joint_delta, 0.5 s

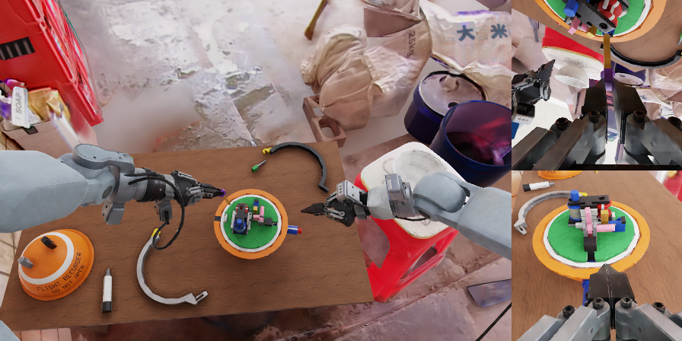R joints -147 -21 86 102 63 9 -39, 426 -112 602, 16 86 -49, 98 -18 1, 0. L joints 105 66 -29 -105 56 17 -44, 463 89 662, 16 -77 -62, 85 42 -30, 7. Camera 103 31 1381, 50 -4 -87, -8 -100 0

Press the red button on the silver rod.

L512577470560610546468493
